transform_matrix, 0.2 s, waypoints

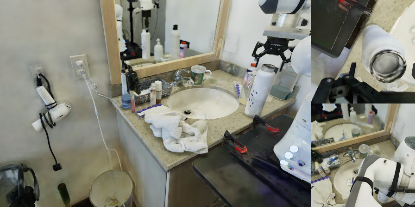R 264 -175 230, 0 0 -100, 89 47 0, 86. Camera -100 629 505, 72 -46 -52, -54 -84 1
matrix: -0.466 0.885 0.003 0.264 0.885 0.466 -0.001 -0.175 -0.002 0.002 -1.000 0.230; gripper: 0.086

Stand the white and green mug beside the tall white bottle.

matrix: -0.500 0.866 0.001 0.275 0.866 0.500 0.000 -0.177 -0.001 0.001 -1.000 0.239; gripper: 0.087
